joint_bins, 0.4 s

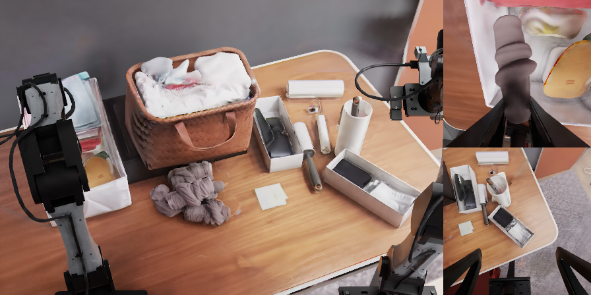R joints -13 76 98 -84 -6 -11, 269 -355 323, 47 0 -88, -1 -100 -1, 98. L joints 18 96 80 -74 -7 -6, 278 422 141, -5 11 -99, 40 -91 -12, 30. Camera -540 62 1116, 67 -1 -74, -2 -100 0

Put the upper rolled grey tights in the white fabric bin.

128 128 128 128 128 128 255 128 136 97 167 127 128 70
